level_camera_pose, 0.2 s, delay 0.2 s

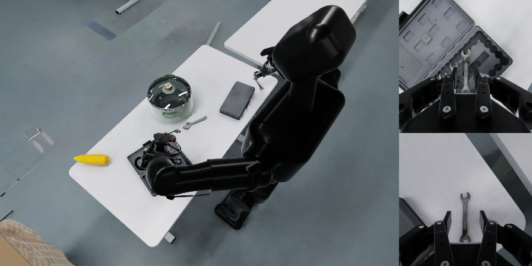R 354 1054 1008, -14 91 39, 94 0 35, 48. L -156 1027 440, 3 96 28, 99 1 -15, 32. Camera 1113, -1 86 50, 100 1 0
R589763502486591539594500535048 L461757360503596528599501485032

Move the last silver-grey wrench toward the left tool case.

R589769502486591539594500535049 L461756360504596527599501486033
